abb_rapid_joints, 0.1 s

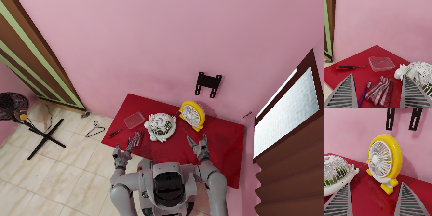R joints -144 3 10 -165 4 -25 6, 349 -264 175, 92 0 -40, 1 -100 3, 119. L joints 135 -14 -22 -167 -24 40 -14, 355 281 177, 91 -4 -41, 8 -96 28, 114. Camera -181 22 1410, 55 -4 -83, -11 -99 -3
T_ROB_R: MoveAbsJ [-144.0,3.3,9.7,-165.4,4.1,-24.8,6.5], vmax, fine, tool0;
T_ROB_R: g_MoveTo 118.8;
T_ROB_L: MoveAbsJ [134.8,-14.0,-21.8,-166.6,-24.5,39.5,-13.8], vmax, fine, tool0;
T_ROB_L: g_MoveTo 114.0;

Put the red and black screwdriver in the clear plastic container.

T_ROB_L: MoveAbsJ [121.8,-1.3,-37.9,-161.8,-34.2,52.9,-18.8], vmax, fine, tool0;
T_ROB_L: g_MoveTo 102.2;
